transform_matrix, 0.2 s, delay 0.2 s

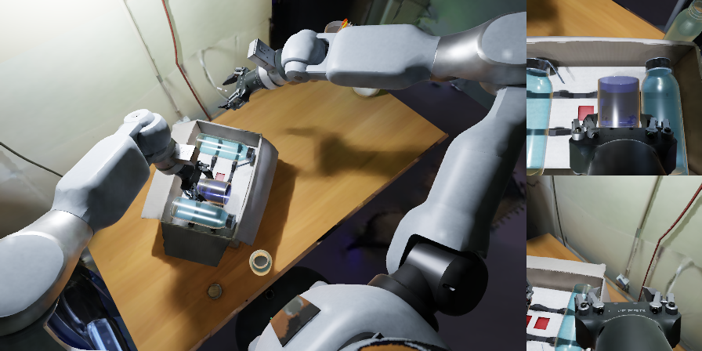R 630 -227 323, 62 42 -67, 66 -73 15, 72. L 476 -42 169, -26 -19 -95, -60 80 0, 69. Camera 147 11 963, 30 -25 -92, -63 -77 0
right matrix: 0.426 0.663 0.616 0.630 0.538 -0.733 0.417 -0.227 0.727 0.154 -0.669 0.323; gripper: 0.072
left matrix: -0.761 -0.595 -0.257 0.476 -0.563 0.804 -0.193 -0.042 0.322 -0.002 -0.947 0.169; gripper: 0.069

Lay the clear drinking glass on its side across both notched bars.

right matrix: 0.427 0.662 0.616 0.630 0.538 -0.733 0.416 -0.227 0.727 0.153 -0.669 0.323; gripper: 0.071
left matrix: -0.763 -0.597 -0.250 0.478 -0.564 0.802 -0.194 -0.041 0.316 -0.007 -0.949 0.160; gripper: 0.028
